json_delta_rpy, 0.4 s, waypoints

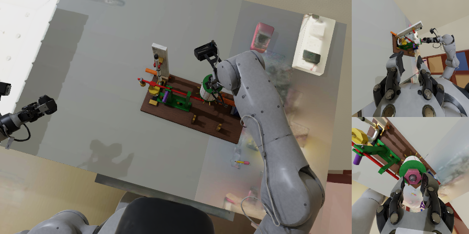R 567 -52 236, 19 17 -97, 65 -76 0, 42. L 335 439 304, 74 -63 -24, -14 -49 86, 32. Camera 242 4 1031, 21 6 -98, 26 -97 0

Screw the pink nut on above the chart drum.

{"right": {"position": {"x": 1.2, "y": 2.3, "z": -1.0}, "rotation": {"roll": 0.1, "pitch": -0.6, "yaw": -17.1}, "grip": 0.26}, "left": {"position": {"x": 0.0, "y": 0.0, "z": -0.1}, "grip": 0.27}}
